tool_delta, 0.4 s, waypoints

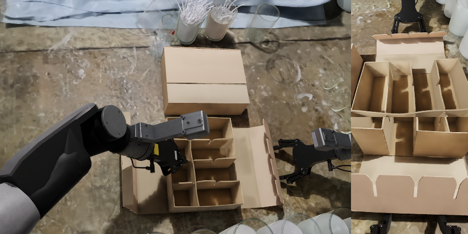R 413 837 294, -71 70 -5, -9 -1 100, 70. L 154 787 270, 69 72 7, 10 1 -100, 1. Camera 859, 16 89 43, 99 -17 0

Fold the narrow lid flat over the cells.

R507495513501500500501 L498502501500499499499
